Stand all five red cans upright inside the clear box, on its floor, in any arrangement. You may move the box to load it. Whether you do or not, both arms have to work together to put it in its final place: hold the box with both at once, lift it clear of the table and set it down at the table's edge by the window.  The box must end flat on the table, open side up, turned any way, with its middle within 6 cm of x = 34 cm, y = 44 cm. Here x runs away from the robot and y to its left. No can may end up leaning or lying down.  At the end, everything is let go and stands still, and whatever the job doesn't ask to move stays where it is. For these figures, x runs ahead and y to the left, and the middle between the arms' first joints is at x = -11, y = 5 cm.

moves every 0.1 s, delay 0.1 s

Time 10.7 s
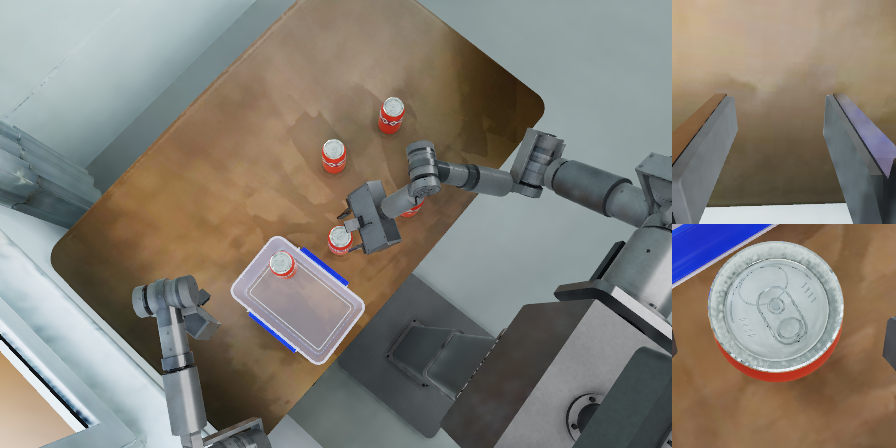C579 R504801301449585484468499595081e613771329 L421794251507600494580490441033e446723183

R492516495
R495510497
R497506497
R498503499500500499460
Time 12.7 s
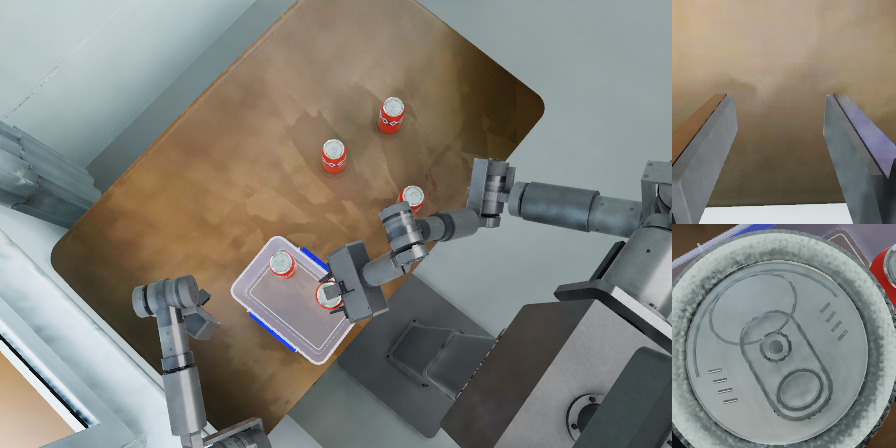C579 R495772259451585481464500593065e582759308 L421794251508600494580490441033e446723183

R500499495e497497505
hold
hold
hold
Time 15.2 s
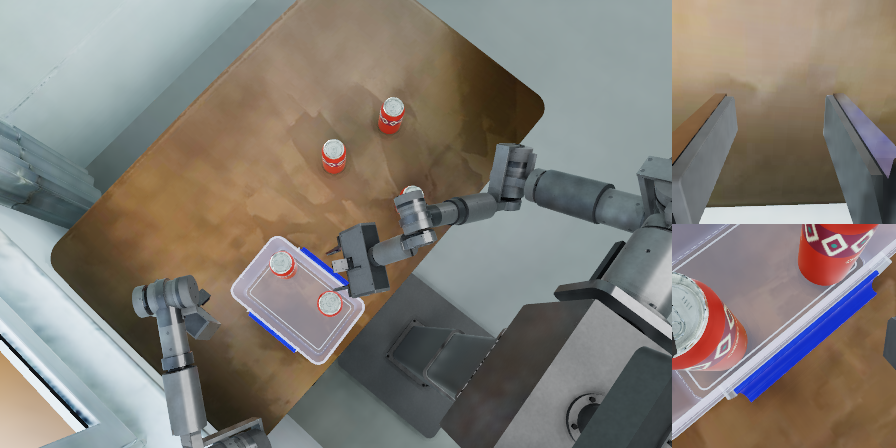C579 R500788284443582491484500599081e601768323 L421794251508600494580490441033e446723184

R514502566500515502500
R513500566500515503500
R514501566500516503500e531507512
R515501565501515503500e529506510
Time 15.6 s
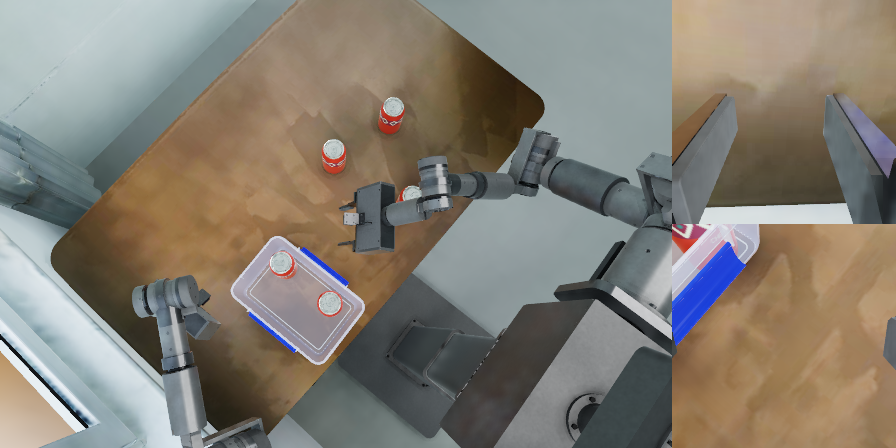C579 R504787312439579505507500600081e613770332 L421794251508600494580490441033e446723184

R515502564501515503500
R514502566501516503500
R514502565501515503500
R510504556501513502500
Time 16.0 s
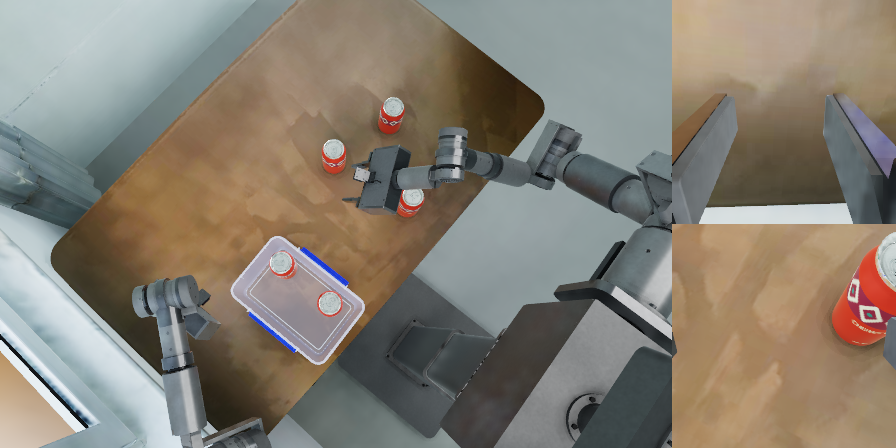C579 R509787339437575520529499596081e623771336 L421794251508600494580490441033e446723184

R507506549501511501500
R499510529500506501500
R493514513e499503495
R495509504e497503494
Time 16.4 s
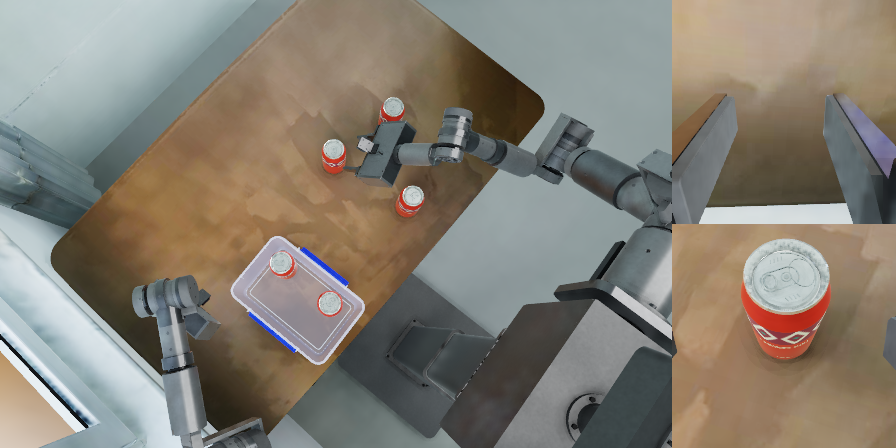C579 R509791353439574527539499592081e626771338 L421794251508600494580490441033e446723184

R499503499
hold
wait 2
R494507503
R488513506
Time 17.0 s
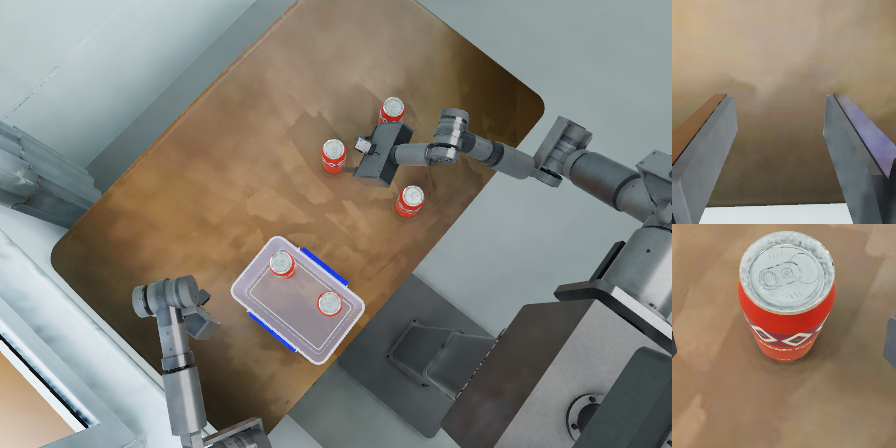C579 R507793354439574527540500592081e625771337 L421794251508600494580490441033e446723184

R481523509
R474530512
R480524508
R487515505
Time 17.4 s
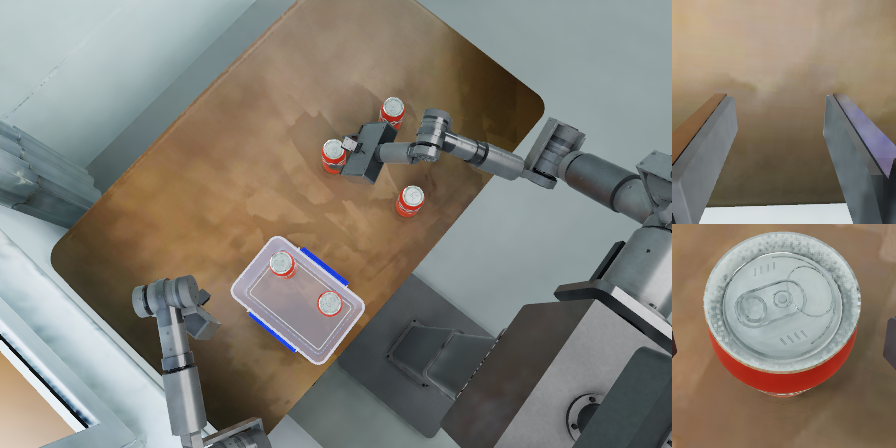C579 R499803358439575527540500592081e622771336 L421794251508600494580490441033e446723184

R492509503
R496506502
R498503501500500500460
R499501500500500500460
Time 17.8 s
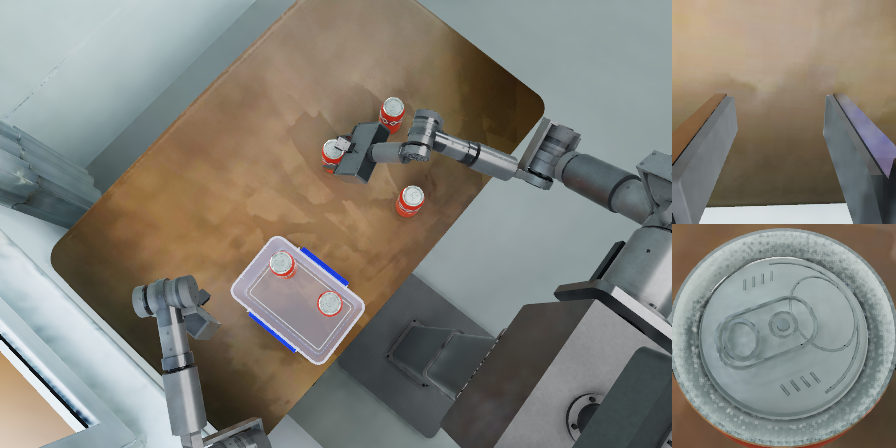C579 R496805359439574527540500592064e620771335 L421794251508600494580490441033e446723184

R500500500500500500460
R500500500500500500460
R500489500500500500460
R500479500
